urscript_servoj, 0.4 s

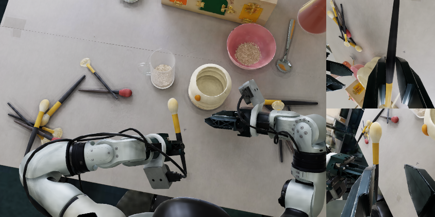R joints -62 -34 13 20 75 90 26, 289 -13 148, -4 90 -44, 46 -38 -81, 35. L joints -41 70 -38 -48 24 -1 -60, 211 47 110, 28 -54 -79, -21 77 -60, 12. Camera 91 54 908, 24 6 -97, 25 -97 0
servoj([-1.0894, -0.5968, 0.2203, 0.3539, 1.3102, 1.5742, 0.4573]) # right
rq_move(147) # right
servoj([-0.7138, 1.2164, -0.6605, -0.8343, 0.4125, -0.0239, -1.0497]) # left
rq_move(218) # left

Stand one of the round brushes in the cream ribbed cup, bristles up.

servoj([-1.1129, -0.6424, 0.3039, 0.3689, 1.4254, 1.5137, 0.4243]) # right
rq_move(150) # right
servoj([-0.8446, 1.0553, -0.7656, -0.8159, 0.5166, 0.0136, -1.1578]) # left
rq_move(255) # left
